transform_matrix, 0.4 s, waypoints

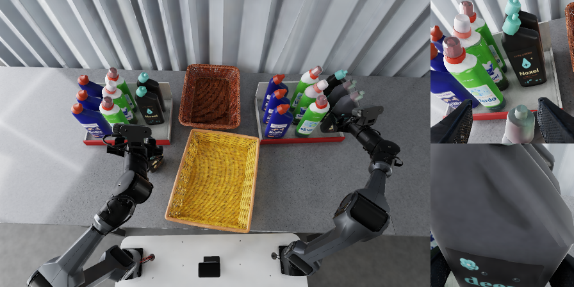R 484 -499 158, 90 20 -39, 20 -98 -3, 75. L 337 218 285, 85 26 -47, 9 -93 -35, 56. Camera -4 -8 926, 44 -1 -90, -2 -100 1
right matrix: 0.385 0.203 0.901 0.484 0.051 -0.979 0.199 -0.499 0.922 -0.030 -0.387 0.158; gripper: 0.075
left matrix: 0.527 0.089 0.845 0.337 -0.253 -0.933 0.256 0.218 0.812 -0.349 -0.469 0.285; gripper: 0.056

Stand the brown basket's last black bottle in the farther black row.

right matrix: 0.387 0.204 0.899 0.485 0.052 -0.978 0.200 -0.498 0.921 -0.031 -0.389 0.136; gripper: 0.034
left matrix: 0.530 0.092 0.843 0.337 -0.248 -0.934 0.258 0.219 0.811 -0.346 -0.472 0.285
